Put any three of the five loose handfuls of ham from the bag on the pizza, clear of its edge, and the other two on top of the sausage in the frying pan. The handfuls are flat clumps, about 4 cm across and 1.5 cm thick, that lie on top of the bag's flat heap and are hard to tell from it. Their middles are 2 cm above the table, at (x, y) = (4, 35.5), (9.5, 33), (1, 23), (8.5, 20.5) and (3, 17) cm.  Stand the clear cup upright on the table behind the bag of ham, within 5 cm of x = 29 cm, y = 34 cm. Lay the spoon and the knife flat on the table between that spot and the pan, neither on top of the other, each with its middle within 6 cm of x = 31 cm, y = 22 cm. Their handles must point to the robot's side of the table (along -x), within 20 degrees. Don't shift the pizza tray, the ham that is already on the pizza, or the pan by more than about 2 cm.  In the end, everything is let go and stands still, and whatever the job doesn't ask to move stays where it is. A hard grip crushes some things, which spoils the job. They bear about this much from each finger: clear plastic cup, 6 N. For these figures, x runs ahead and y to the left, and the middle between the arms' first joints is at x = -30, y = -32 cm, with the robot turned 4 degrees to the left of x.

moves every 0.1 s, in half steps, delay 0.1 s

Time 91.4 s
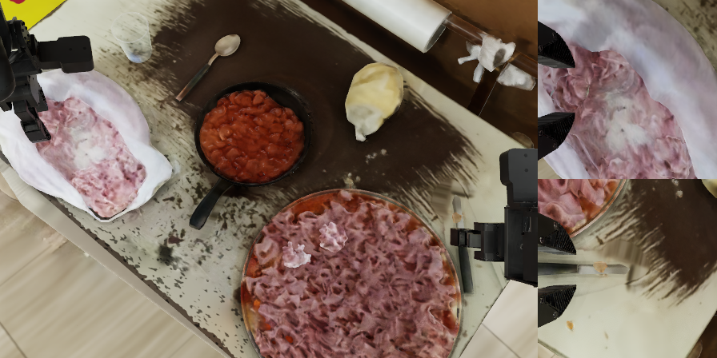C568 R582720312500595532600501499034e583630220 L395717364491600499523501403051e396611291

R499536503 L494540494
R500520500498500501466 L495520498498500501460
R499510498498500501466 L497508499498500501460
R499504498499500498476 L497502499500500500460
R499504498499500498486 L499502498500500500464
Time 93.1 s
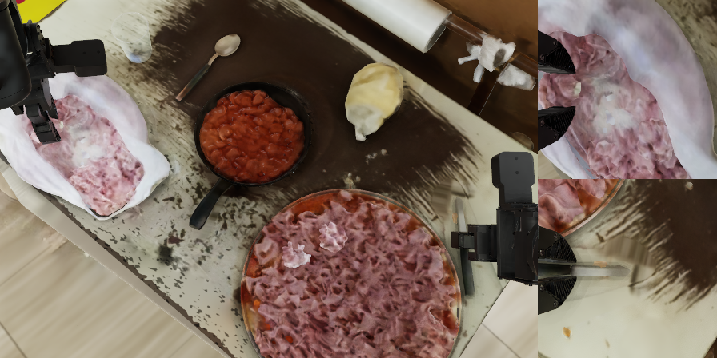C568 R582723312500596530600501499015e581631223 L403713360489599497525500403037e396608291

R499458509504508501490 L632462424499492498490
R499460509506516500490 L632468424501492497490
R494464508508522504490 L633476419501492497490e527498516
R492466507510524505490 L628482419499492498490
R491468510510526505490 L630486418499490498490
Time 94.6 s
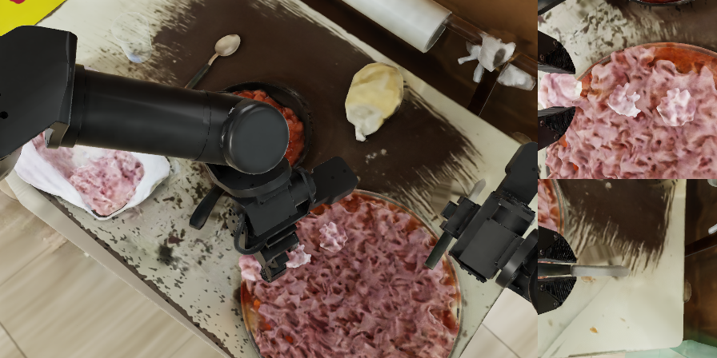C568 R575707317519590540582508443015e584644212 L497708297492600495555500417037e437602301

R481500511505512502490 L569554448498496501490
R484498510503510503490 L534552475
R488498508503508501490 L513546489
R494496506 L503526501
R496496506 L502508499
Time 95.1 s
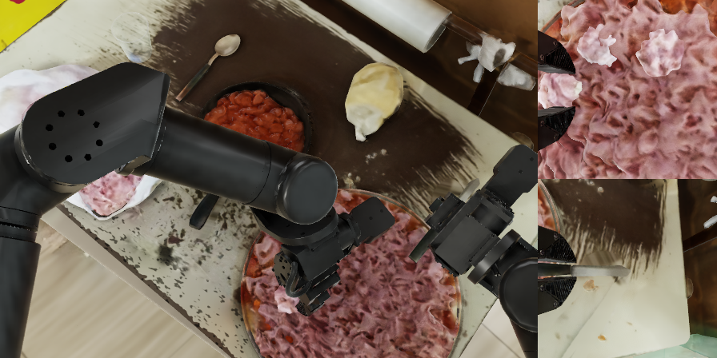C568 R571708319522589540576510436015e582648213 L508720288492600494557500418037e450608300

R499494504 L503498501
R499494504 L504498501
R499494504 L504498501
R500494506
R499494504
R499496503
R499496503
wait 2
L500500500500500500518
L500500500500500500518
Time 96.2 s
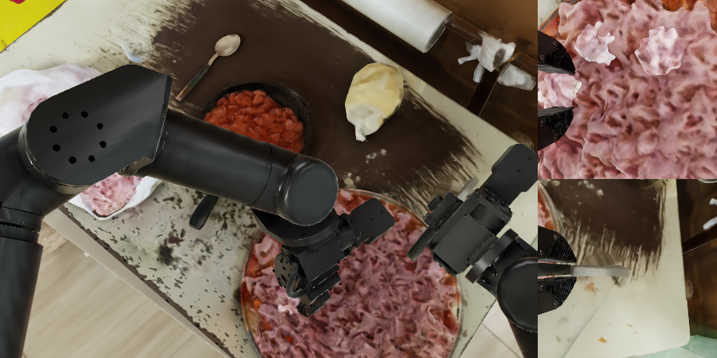C568 R571708319522589540576511436015e581648213 L508720288492600494558500418037e450608300

R497500503 L500476500502500499516
R492500507 L500450500503500497507
R483500512 L508404506522496477486
R477500514 L515372512542492462484
R468502518e488488521 L534370513549492453488
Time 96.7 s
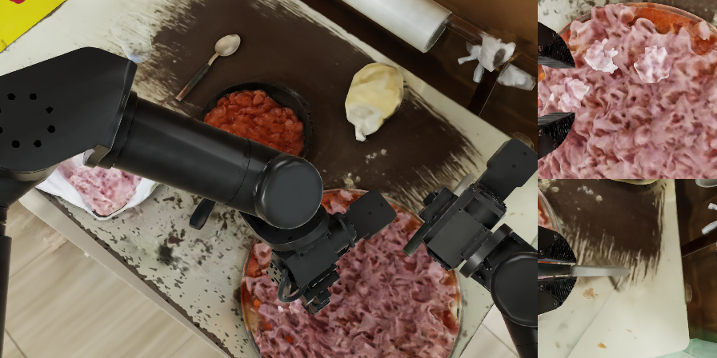C568 R569707321522589541576511435015e579648215 L510707290502600506560504420047e443603301

R463504522e484484527 L553388519552492448495
R460502525 L571450532552490448500
R458502525 L587502541550490450500
R465502521 L578566540546490456500
R472502516 L573596544546490456500
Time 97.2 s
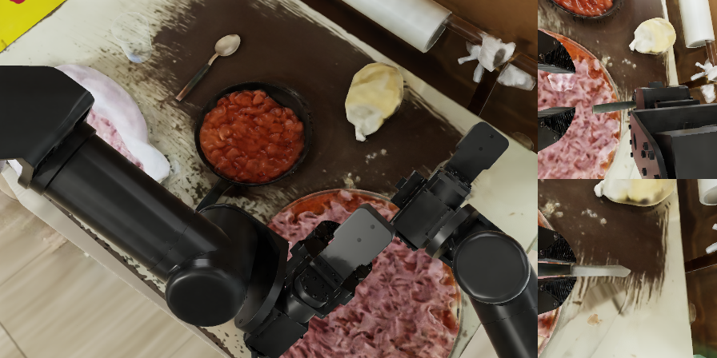C568 R559707327522589541576511436015e574645221 L530689302543572555571511430038e433605301

R482504510 L540600535530492472500
R488504508e498484511 L517584524516494486500
R497502503e504484505 L506540517508496493500
L496520501
R501502497 L497504499
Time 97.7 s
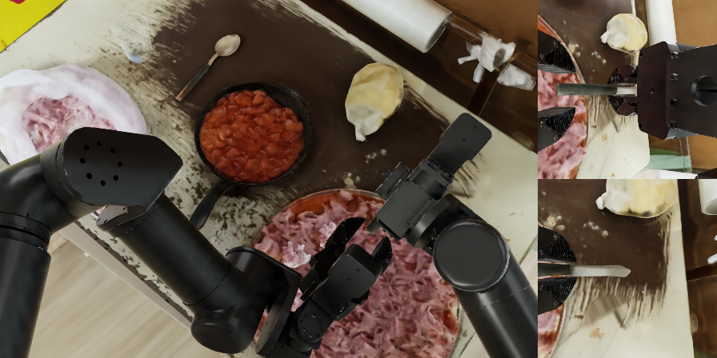C568 R555707330522589541576511436015e571643225 L539704310553548570576510436038e445627300

R501504497
R501504497
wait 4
L509512514
L520522527
L523524534
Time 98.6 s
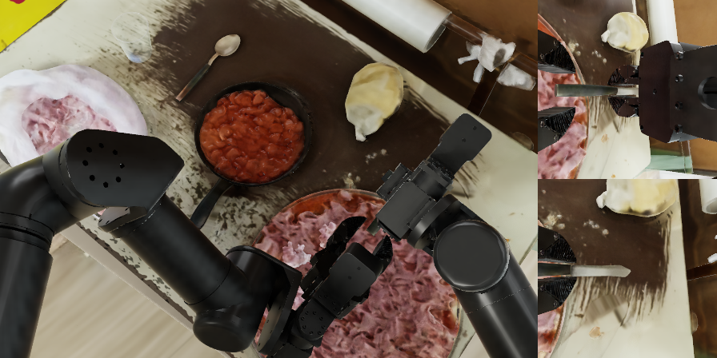C568 R555707329522589541576511436015e572643225 L540706311553549570576510436038e446628300

L525524534
L514514521500500500462
L505504507500500500462
L500500500498500501472
L498500501499500503485
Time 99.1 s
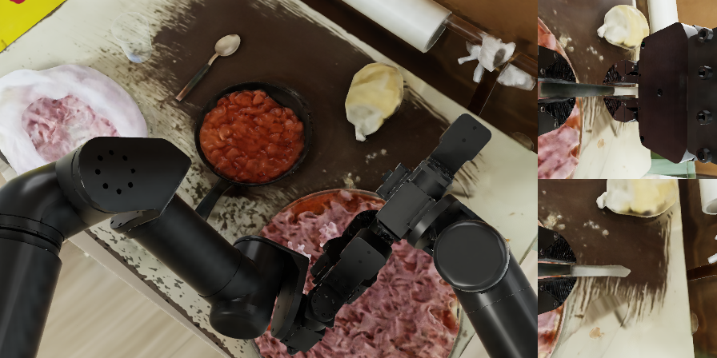C568 R555707329522589541576511436015e572643225 L544710316553548570576510436015e448630299

L498500501500500500485
L499500503500500500485
hold
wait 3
R500500500500500500528
R500500500500500500528
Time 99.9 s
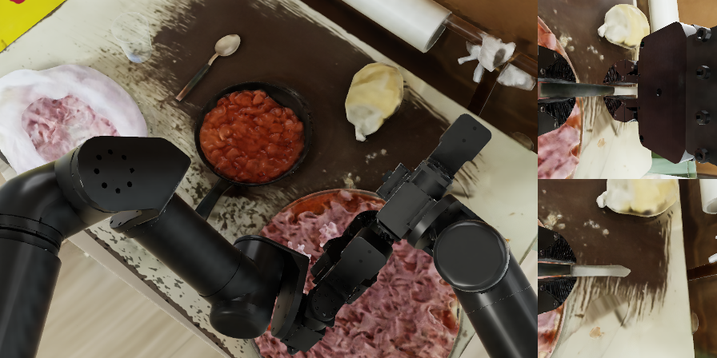C568 R555707329522589541576511436016e572643225 L544710316553549569576510435015e448630299

R500500500500500500523
R500500500500500500509 L503498497
L503498497
L503500497
hold
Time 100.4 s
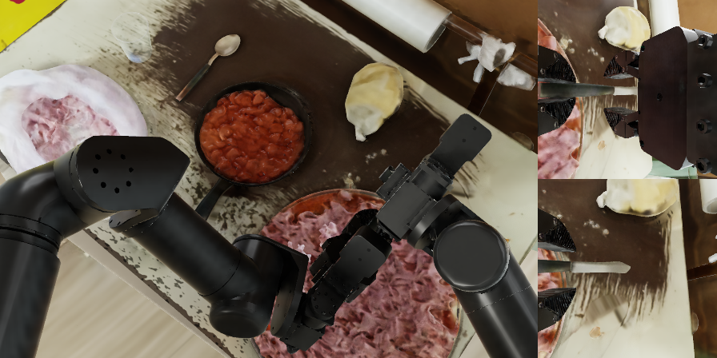C568 R555707329522589540576511436041e572643225 L543710317552549570576510436015e448630299

hold
R503484501 L497508497
R505470502 L492514494
R513450502503496501500 L467498509
R520440497503494501500 L446478528498498501490
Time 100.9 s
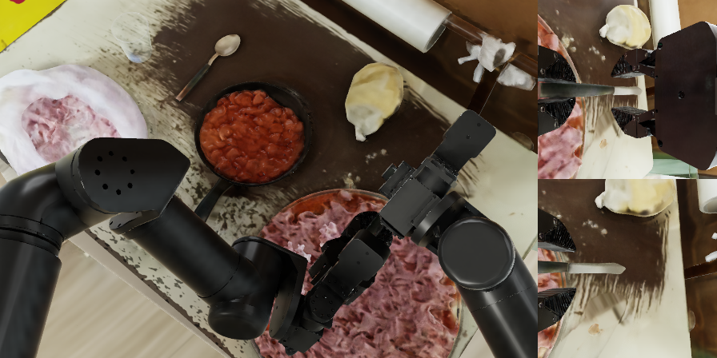C568 R556704329522589540576510436041e573642224 L542711316553549569576510435015e446629299

R546448475502490499500 L420470560496496501490
R562458455502482499500e574464451 L403472575496496499490
R583476435500480500500e585466429 L387482589496494501490
R589484428499476498500 L389488588494496502490
R579496430500478500500 L390490590494496500490
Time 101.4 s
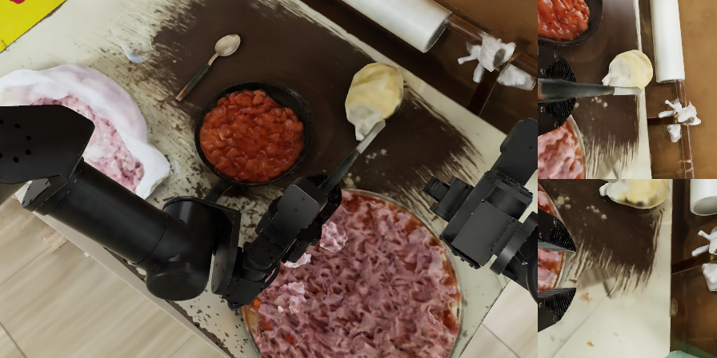C568 R570695319515589543584511447041e588635213 L520706332551552569577508437015e423621300

R573498436502484499500 L390492592494494500490e391484467
R551500452502490499500 L387498595494494502490e402490463
R535502466500494500500 L390496596496492499490
R512502485 L392498596496492499490
R505500496 L389506594494494502490
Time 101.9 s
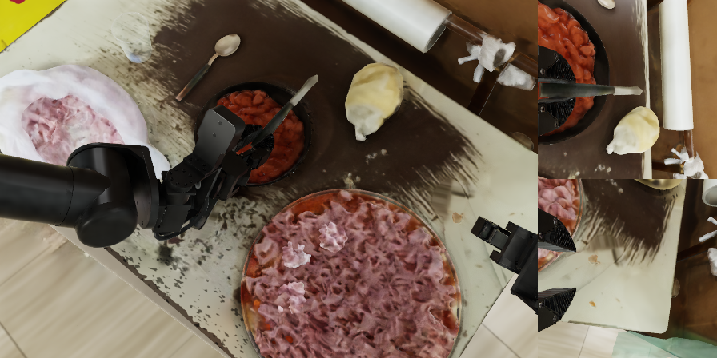C568 R584695306511589545590511457041e598632199 L493705355549556567579504438015e399617293

R496500501 L388508597494494502490
L388510597496492499490
L388516597496494501490
L387524595494494502490
L392534591496494501490
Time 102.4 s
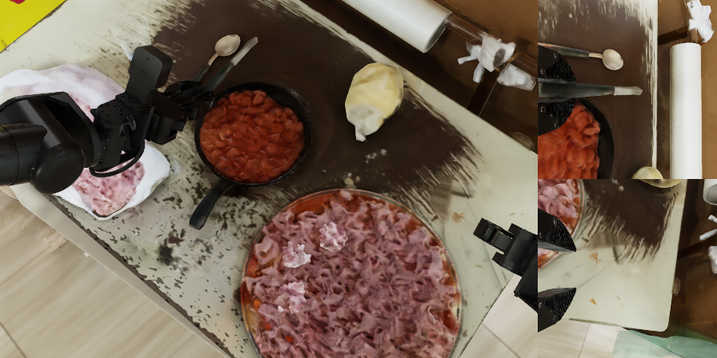C568 R585695306511589545590511457041e598632199 L467708378547560565580501440015e392617289

L398546585497496503490
L427558558
L454562533499496503490e533544514
L482556509
L492540503
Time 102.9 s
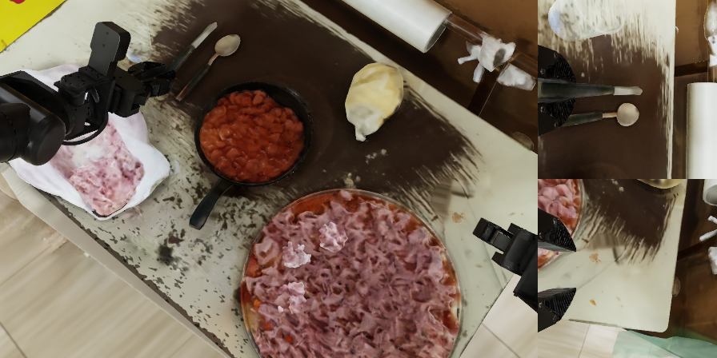C568 R584695306510589545590511457041e598632199 L449720393545562565582501443016e399623292

L499520498
L499508498
hold
hold
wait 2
L500502500500500500515
